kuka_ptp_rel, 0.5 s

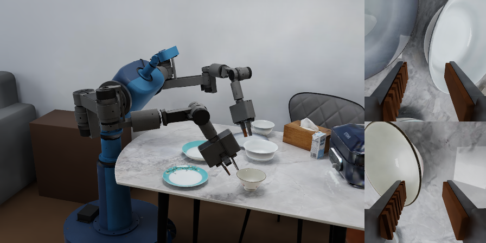R joints 46 53 -68 92 65 92, 697 -276 91, 43 25 -87, -76 -42 -50, 30. L joints -49 77 -55 85 -68 87, 676 121 88, 36 -31 -88, 67 -57 47, 30. Base. Head 0 67. Camera 998 -1646 796, -33 88 -34, 94 35 0

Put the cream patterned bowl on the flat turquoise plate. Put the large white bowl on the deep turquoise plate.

R: PTP_REL {A1 -1.81, A2 1.85, A3 2.17, A4 -0.64, A5 -1.53, A6 -0.42}
R: GRIP(36.3)
L: PTP_REL {A1 1.83, A2 1.89, A3 2.51, A4 0.99, A5 1.17, A6 0.63}
L: GRIP(35.5)
